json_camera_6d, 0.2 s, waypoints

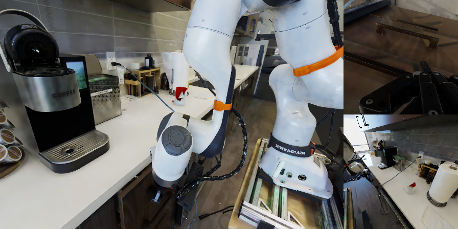R -37 287 612, -13 68 72, -42 61 -67, 0. Camera 590, 6 -91 -40
{"arm": {"position": [-0.037, 0.287, 0.612], "rotation": [0.897, 0.391, -0.205, -0.421, 0.615, -0.667], "gripper": 0.000}}

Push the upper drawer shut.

{"arm": {"position": [-0.061, 0.284, 0.629], "rotation": [0.902, 0.392, -0.179, -0.408, 0.641, -0.650], "gripper": 0.000}}
